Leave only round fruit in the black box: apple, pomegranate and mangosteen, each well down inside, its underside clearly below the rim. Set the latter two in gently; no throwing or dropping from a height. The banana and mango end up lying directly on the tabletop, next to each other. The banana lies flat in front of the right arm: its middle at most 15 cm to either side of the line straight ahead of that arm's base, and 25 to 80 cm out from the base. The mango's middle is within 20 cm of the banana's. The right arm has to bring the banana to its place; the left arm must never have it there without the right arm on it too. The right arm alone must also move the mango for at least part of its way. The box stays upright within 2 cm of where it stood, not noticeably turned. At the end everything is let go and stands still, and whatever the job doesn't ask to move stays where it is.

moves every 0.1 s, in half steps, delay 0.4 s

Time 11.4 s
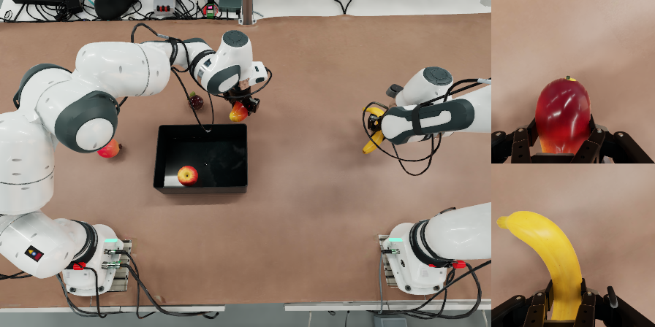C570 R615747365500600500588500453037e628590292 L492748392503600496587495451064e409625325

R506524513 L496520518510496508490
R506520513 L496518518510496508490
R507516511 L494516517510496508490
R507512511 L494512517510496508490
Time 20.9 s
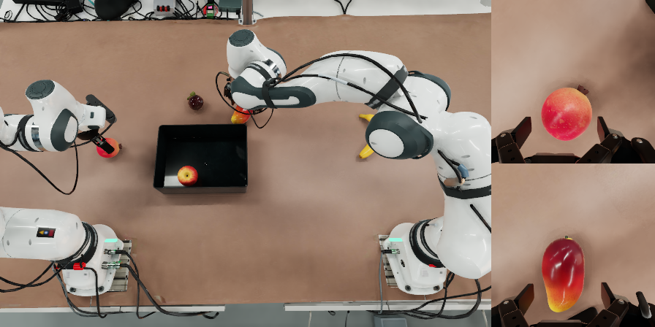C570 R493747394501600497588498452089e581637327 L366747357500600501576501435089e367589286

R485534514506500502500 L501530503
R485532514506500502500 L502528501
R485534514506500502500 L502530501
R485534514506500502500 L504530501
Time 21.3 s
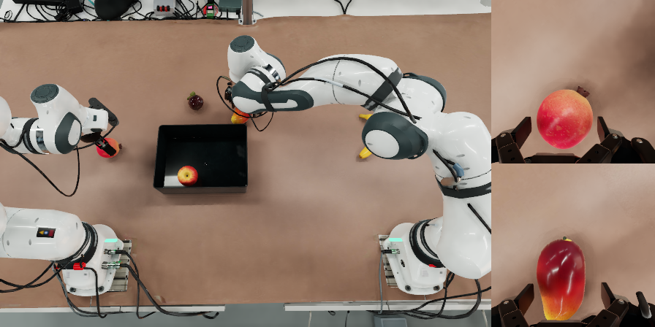C570 R493751394501600497588498452089e581639328 L366750357499600501576501435089e367590290

R484530516506500502500 L504528501
R484524516506500502500 L504524501
R484518516508500502500 L504520501
R482516515508500502500 L504516499
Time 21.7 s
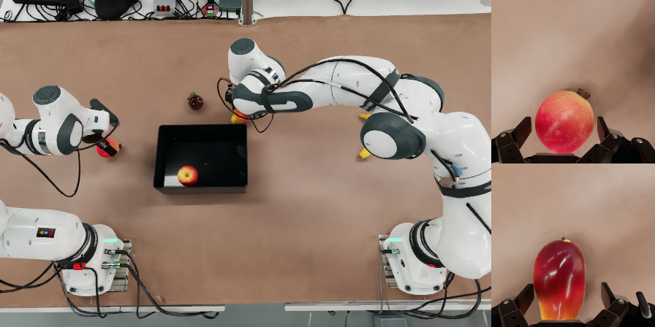C570 R493754394501600497588498452089e580640328 L365752357499600501576501435089e367590293

R482514515506500502500 L503514499
R485516514506500502500 L503512499
R487514513 L503510499
R490512511 L502506501
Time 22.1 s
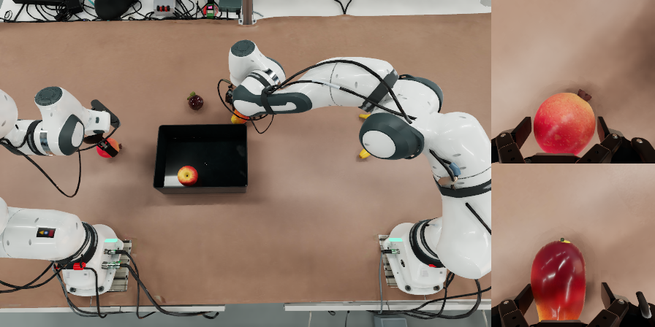C570 R493755394501600497588498452089e580641328 L366753357499600501576501435089e368591295

R495506509
R498502506
R501498504
R504496501
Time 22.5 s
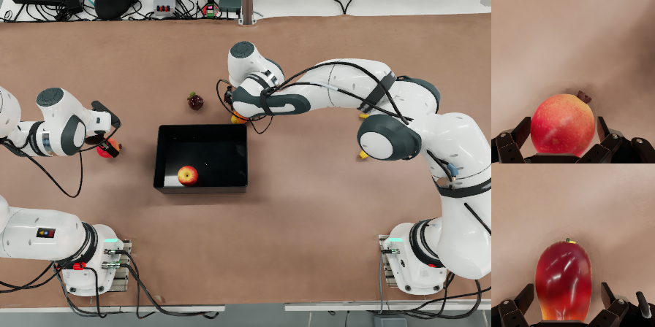C570 R491756395499600499588500452089e579642328 L366755357500600500577500437089e368592297

R504496499
R503498497
R503498497 L498496499
R503498497 L498496499
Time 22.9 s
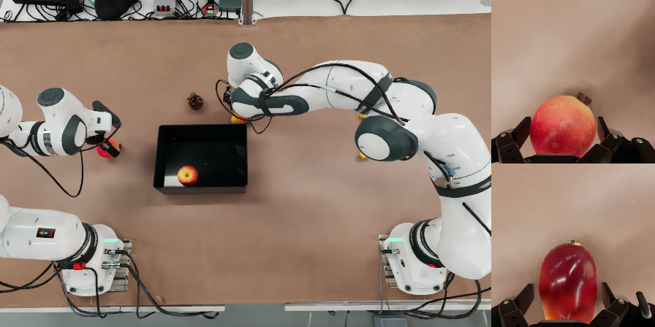C570 R491757396499600500588500453089e579643328 L366755357500600500577500436089e368592298

R503498497 L498496499
R503498497 L498496499
R503498497 L498496499
R503498497 L498496499
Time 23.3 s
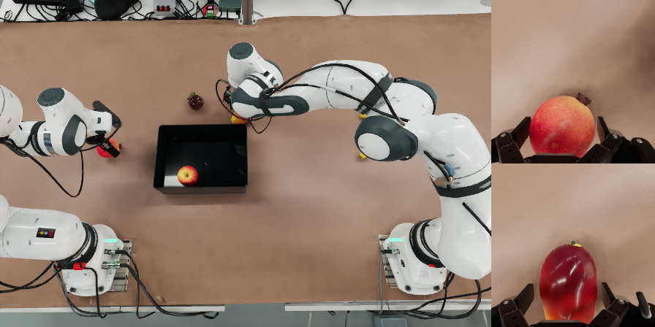C570 R491757396500600500588500452089e579643328 L366755357500600500577500436089e368592298

R503498497 L498496499
R503498497 L498496499
R503498497 L498496499
R503498497 L498496499
R503498497
R503498497
R503498497
R503498497 L501500496
R503498497 L502500494
R501496496 L500502494
R501496498 L500502494
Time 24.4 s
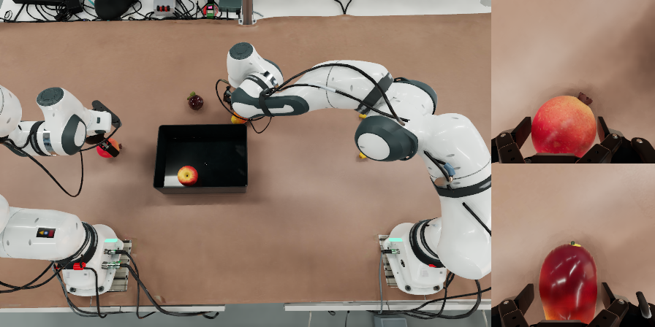C570 R491757396500600500588500452089e579643328 L366755357500600501577500436089e368592297

L500502494
L500502494
L499500496
R500502500500500500460 L499500497498500499460
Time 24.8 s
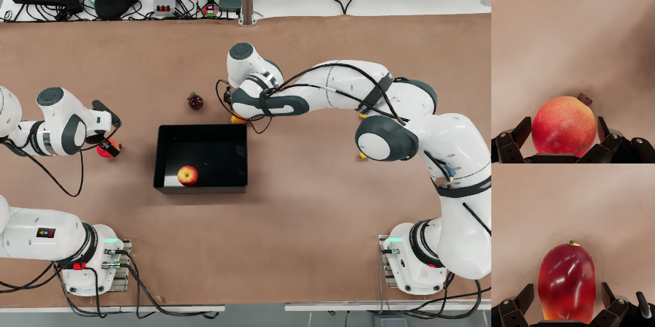C570 R491757396500600500588500452089e579643328 L366755357500600501577500436089e368592297

R500502500500500500460 L501500498498500499460
R500500500500500500460 L500498500500500500460
R500500500500500500460 L501498503500500500460
R500502500500500500460 L501498503500500500460
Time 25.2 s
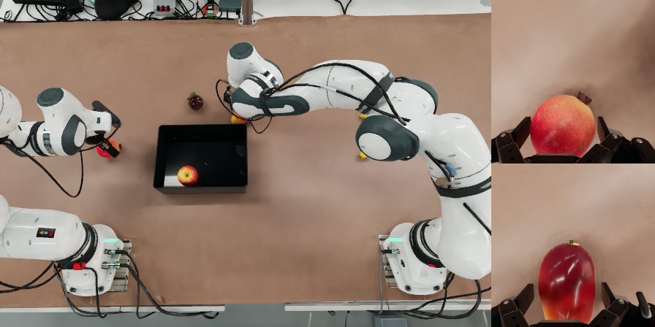C570 R491756396500600500588500452088e579643328 L366755357500600500577500436088e368592297

R500502500500500500460 L501498503500500500460
R500502500500500500460
R500488500 L499480502
R500472500 L499464502
